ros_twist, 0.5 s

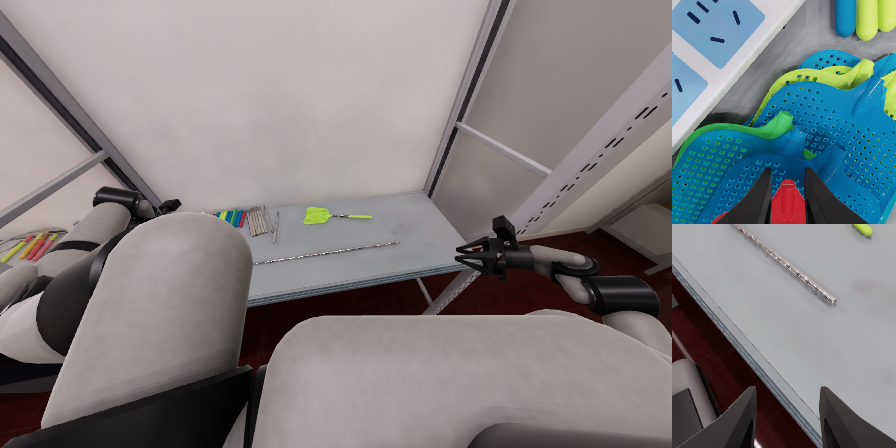R 360 -272 115, 43 75 -50, 87 -50 -1, 31. L 471 572 43, 36 -6 -93, 10 -99 10, 16. Base. Camera 64 62 540, 70 1 -72, 0 -100 -1

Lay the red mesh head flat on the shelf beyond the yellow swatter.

right_twist: {linear: {x: 0.000, y: 0.000, z: 0.000}, angular: {x: 0.00, y: 0.00, z: 0.00}}
right_gripper: {position: 0.031}
left_twist: {linear: {x: 0.002, y: 0.000, z: 0.000}, angular: {x: 0.00, y: 0.00, z: 0.00}}
left_gripper: {position: 0.005}
cmd_vel: {linear: {x: 0.000, y: 0.000}, angular: {z: 0.000}}
